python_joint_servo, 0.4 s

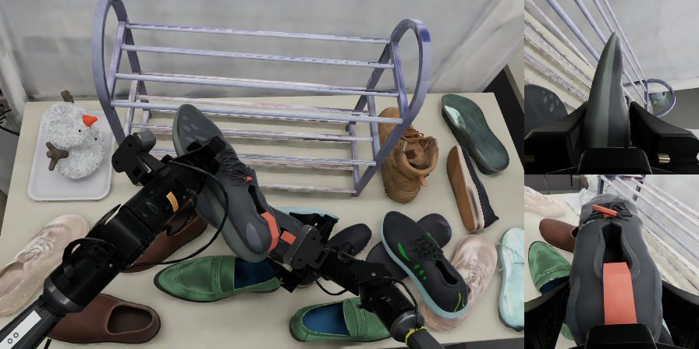R joints 15 66 -28 -95 -22 61, 265 -125 192, 60 60 -53, 78 -58 23, 95. L joints -44 84 -88 19 38 -87, 337 22 423, 77 -46 -44, 14 -55 83, 46. Camera -3 6 1046, 43 -10 -90, -5 -99 9
right.servo_j([0.266, 1.150, -0.481, -1.652, -0.388, 1.072])
right.gripper.move(0.095)
left.servo_j([-0.777, 1.468, -1.543, 0.329, 0.671, -1.520])
left.gripper.move(0.046)

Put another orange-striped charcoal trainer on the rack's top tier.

right.servo_j([0.271, 1.135, -0.483, -1.643, -0.373, 1.048])
right.gripper.move(0.054)
left.servo_j([-0.767, 1.457, -1.514, 0.308, 0.621, -1.511])
left.gripper.move(0.000)
